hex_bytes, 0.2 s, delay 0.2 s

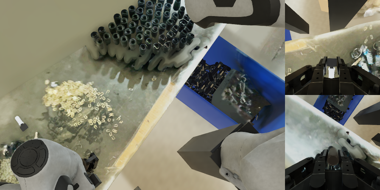R 189 763 409, 0 100 0, -8 0 -100, 22. L -165 823 -64, 11 98 -16, -76 -2 -65, 20. Camera 892, 0 98 20, 100 0 0

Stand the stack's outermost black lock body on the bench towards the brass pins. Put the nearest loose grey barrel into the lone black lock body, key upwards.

800800800800800800FFF8077EA7F480B809803FFF
